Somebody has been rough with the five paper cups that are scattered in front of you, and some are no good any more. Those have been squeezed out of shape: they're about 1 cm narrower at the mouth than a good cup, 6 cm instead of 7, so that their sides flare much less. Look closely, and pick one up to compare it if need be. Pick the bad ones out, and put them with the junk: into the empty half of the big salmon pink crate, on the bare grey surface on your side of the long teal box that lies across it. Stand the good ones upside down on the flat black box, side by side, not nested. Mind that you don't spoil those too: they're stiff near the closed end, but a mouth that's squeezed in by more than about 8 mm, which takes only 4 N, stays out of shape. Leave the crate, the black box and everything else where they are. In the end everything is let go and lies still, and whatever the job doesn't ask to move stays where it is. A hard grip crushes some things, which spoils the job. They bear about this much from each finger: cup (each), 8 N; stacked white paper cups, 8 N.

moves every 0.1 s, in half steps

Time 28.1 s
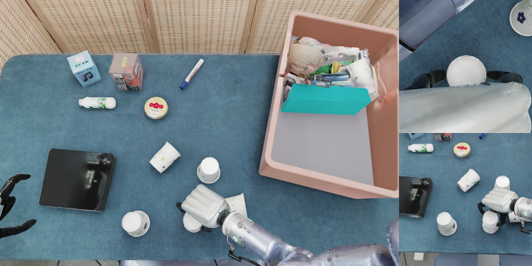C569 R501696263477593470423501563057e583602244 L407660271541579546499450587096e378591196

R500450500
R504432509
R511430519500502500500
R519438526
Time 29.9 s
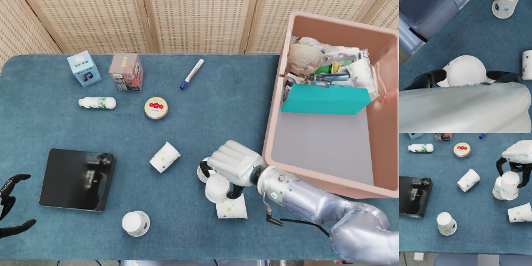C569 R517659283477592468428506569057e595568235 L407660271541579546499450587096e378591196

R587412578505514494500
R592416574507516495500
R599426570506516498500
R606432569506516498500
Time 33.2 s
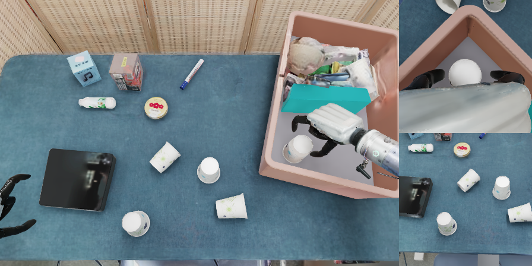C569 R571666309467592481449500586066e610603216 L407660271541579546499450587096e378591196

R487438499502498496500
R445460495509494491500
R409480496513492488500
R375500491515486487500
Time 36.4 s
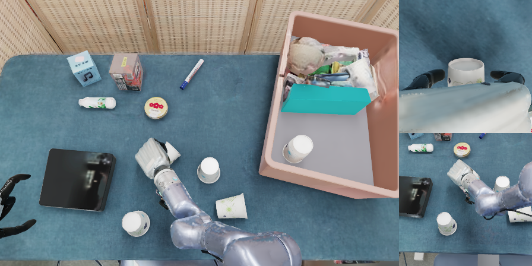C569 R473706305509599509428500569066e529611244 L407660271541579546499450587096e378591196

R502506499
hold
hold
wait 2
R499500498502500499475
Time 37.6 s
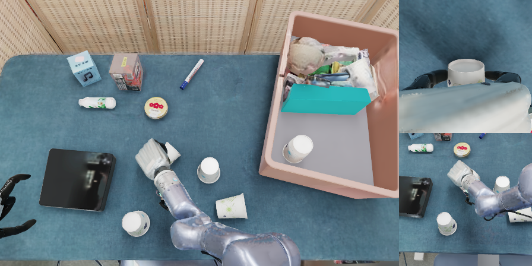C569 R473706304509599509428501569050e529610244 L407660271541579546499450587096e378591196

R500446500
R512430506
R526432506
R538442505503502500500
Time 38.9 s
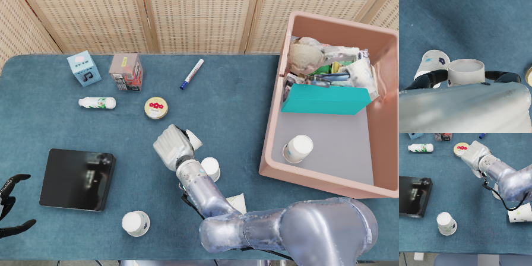C569 R492680306510599511430500571050e545583254 L407660271541579546499450587096e378591196

R616416511504510499500
R619418506504510499500
R624424502505510497500
R626426501505510497500
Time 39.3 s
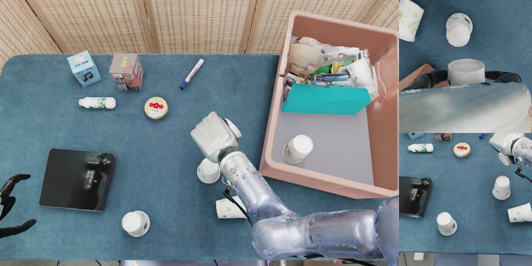C569 R516663306512598513434498576050e563567251 L407660271541579546499450587096e378591196

R629432499503512498500
R634440498502514496500
R639452495500516497500
R640460493502516499500
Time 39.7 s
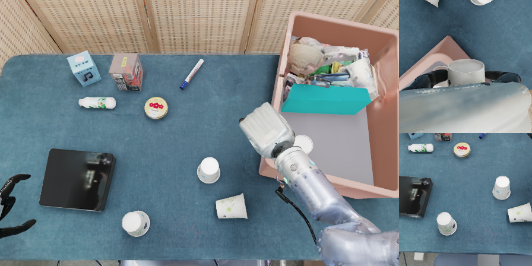C569 R539652306514598514441498581050e578556242 L407660271541579546499450587096e378591196

R645474493500516497500
R645484493499516498500
R637500506497516500500
R630512518497516500500
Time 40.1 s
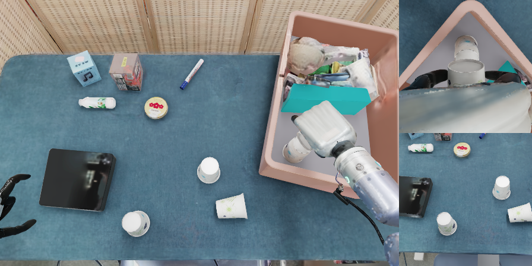C569 R567649305515598511450498587050e591552230 L407660271541579546499450587096e378591196

R596534538498510501500
R567552553497506502500
R537580562495502503500
R529600565495502503500
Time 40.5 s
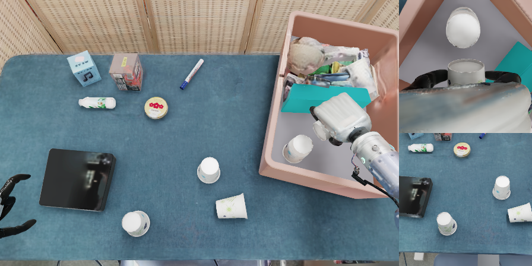C569 R583662317512599507455499589050e596565233 L407660271541579546499450587096e378591196

R513600540
R508588514
R500564503
R500546500
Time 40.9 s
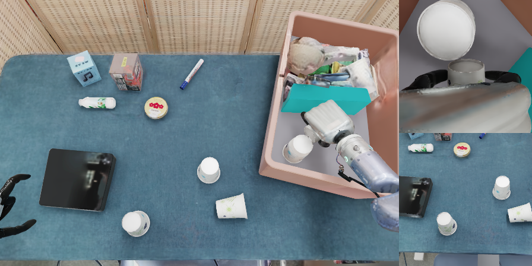C569 R584677320511599505456500590050e596580238 L407660271541579546499450587096e378591196

R502530503
R501522502
R503510500
hold
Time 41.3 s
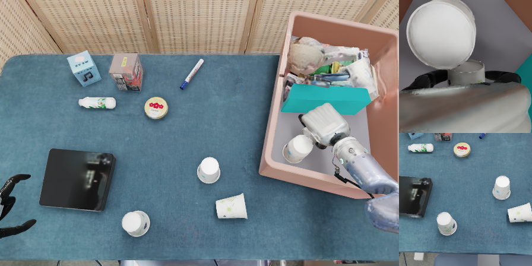C569 R584682320511599506455500590050e596584238 L407660271541579546499450587096e378591196

hold
hold
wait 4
R500500500500500500529
R500500500500500500529
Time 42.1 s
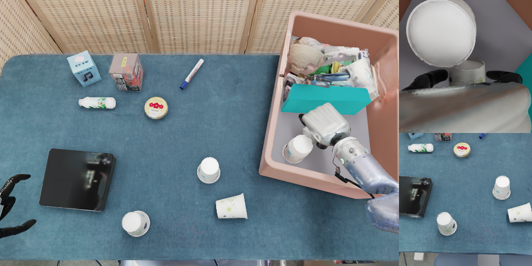C569 R584682320512599506456500590060e596584238 L407660271541579546499450587096e378591196

R500500500500500500514
R500500500500500500505
hold
hold
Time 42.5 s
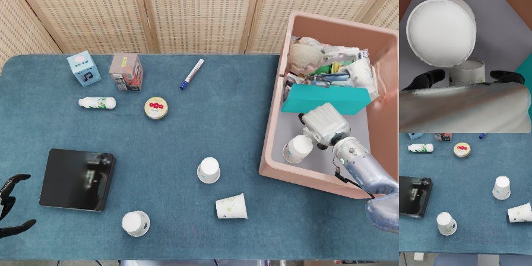C569 R584682320512599506456500590066e596583238 L407660271541579546499450587096e378592197

R500470500 L525508507496502501475
R500440500 L548516512494504502475
R499412496504500502500 L586524527490508500492
R500404486505502507500 L607532537484512499500
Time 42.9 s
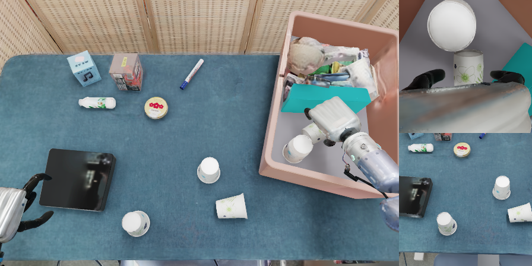C569 R584670319510599507456499590066e598574235 L419664274540583539504456590073e379594201

R506418457512506516500 L623530542482514498500
R508432433517508524500 L623530545483514500500
R515458411520514535500 L627528544482514498500
R515462411526518540500 L628530541482514498500
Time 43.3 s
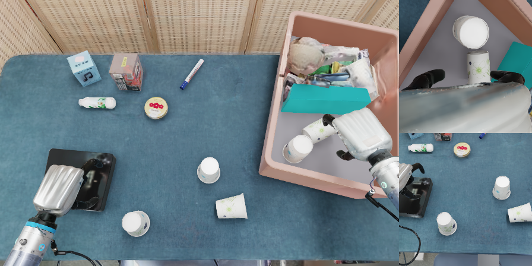C569 R586657305491597520465478591066e605568223 L444671284541588524514467593073e385599216

R517472414524518537500 L631528539482514498500
R513476422522518534500 L631528539480512500500
R507476444516512526500 L634526537480512500500
R504476460510508517500 L632526536481512501500
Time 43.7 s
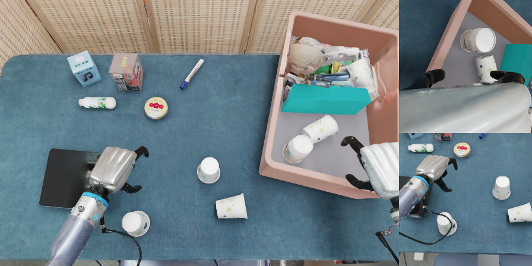C569 R589651291474590535481460590066e612573212 L470677292541591509523480595073e399604235

R503484480506504508500 L632526534481512504500
R501494494 L634526532481512504500
L630526528481510504500
L622526523482510506500
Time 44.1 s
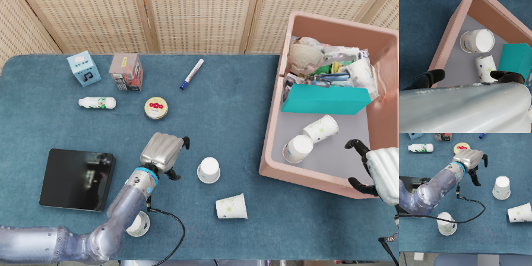C569 R589650290472589537483458589066e613573210 L495682300537593494530494595073e419604249

L595528513487508502500
L570528504491504501500
L533520498494502502500
L514506495
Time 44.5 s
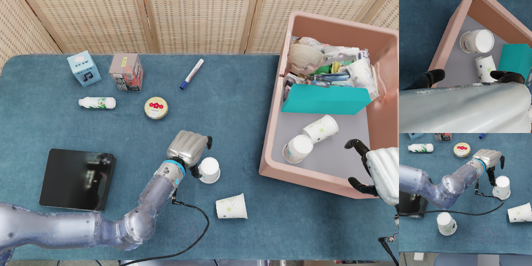C569 R589650290472589537483458589066e613573210 L507686301536593488533500594073e431604253

hold
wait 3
L510520497
L521540495
L525544490
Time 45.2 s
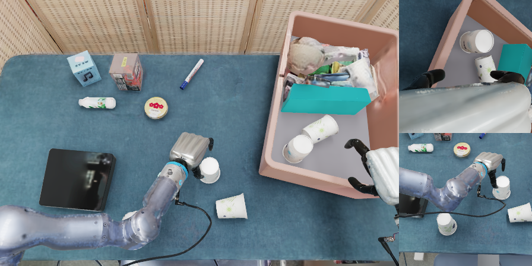C569 R589650290472589537483458589066e613573210 L509692301536593488532500595073e434608252

L520538490
L513526494
L510520493
L506510498
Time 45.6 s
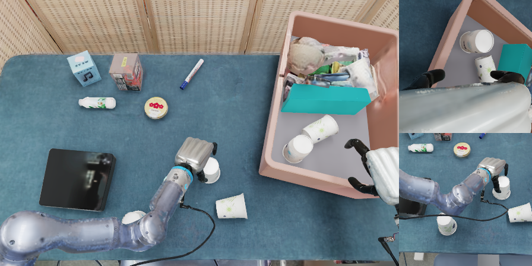C569 R589650290472589537483458589066e613573210 L511697300536593488533500594073e437612250

hold
hold
hold
hold
L500500500500500500480
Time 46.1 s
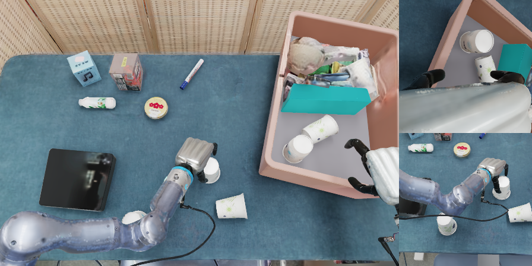C569 R589650290472589537483458589066e613573210 L511697300536593488533500594073e437613250

L500500500500500500480
L500500500500500500495
hold
hold
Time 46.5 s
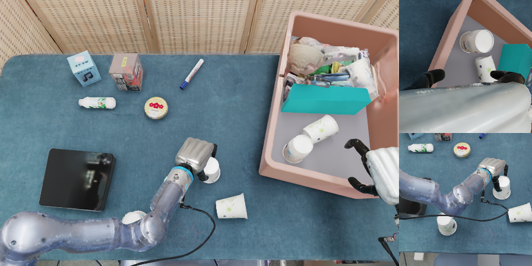C569 R589650290472589537483458589066e613573210 L511697300536593488533500594055e437612250

hold
L500478500
L500456500
L492448506
L483452507
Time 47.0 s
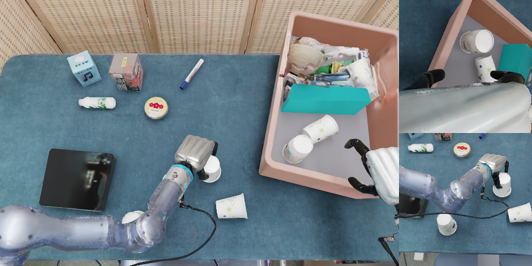C569 R589650290472589537483458589066e613573210 L511691299536592487533500594055e436608252

L457464509500494500500
L434472510500490500500
L429484511500490500500
L440490509500492500500
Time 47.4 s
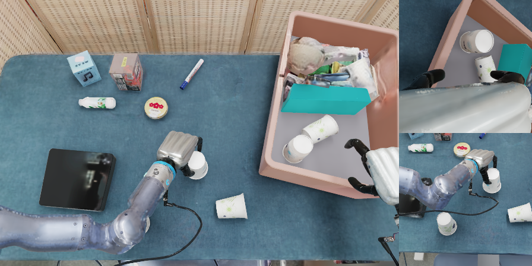C569 R589650290472589537483458589066e613573210 L500685301537592489529500596055e427602252

L468494503
L487498502
hold
hold
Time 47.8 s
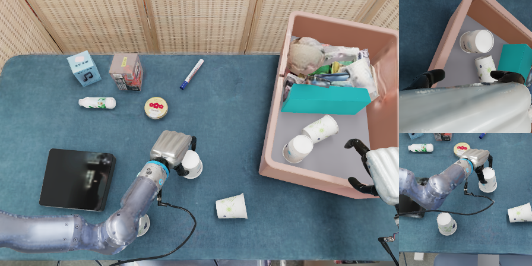C569 R589650290472589537483458589066e613573210 L497685301537592489527500596055e424602252

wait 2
L470496502500496500500
L442494505499494498500
L397490510500486500500
L369488510500484500500
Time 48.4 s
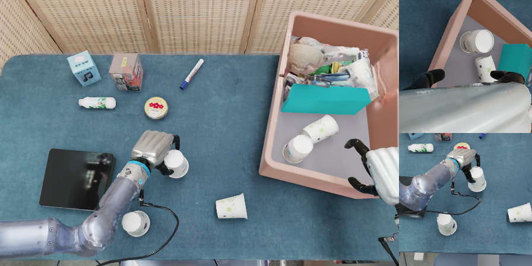C569 R589650290472589537483458589066e613573210 L483683301539592491521501598055e414599248

L352488510501480502500
L349486509501480502500
L351486505501482502500
L350486506500480503500
